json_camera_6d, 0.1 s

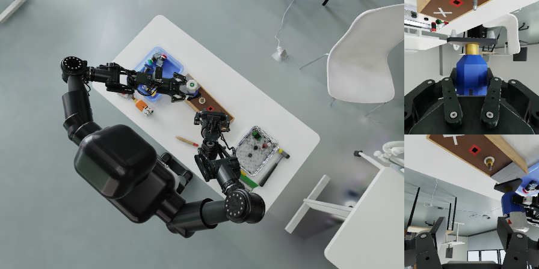R 45 -97 1031, 8 -57 82, -99 -11 2, 68. L -48 -207 1135, 94 9 33, 3 -98 18, 49. Camera 1316, 0 -18 -98
{"right": {"position": [0.045, -0.097, 1.031], "rotation": [-0.081, 0.816, 0.572, -0.994, -0.111, 0.018], "gripper": 0.068}, "left": {"position": [-0.048, -0.207, 1.135], "rotation": [-0.342, 0.162, 0.926, 0.033, -0.982, 0.184], "gripper": 0.049}}

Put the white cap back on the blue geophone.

{"right": {"position": [0.067, -0.074, 1.040], "rotation": [-0.100, 0.847, 0.521, -0.992, -0.129, 0.019], "gripper": 0.068}, "left": {"position": [-0.059, -0.227, 1.158], "rotation": [-0.349, 0.174, 0.921, -0.001, -0.983, 0.185], "gripper": 0.008}}
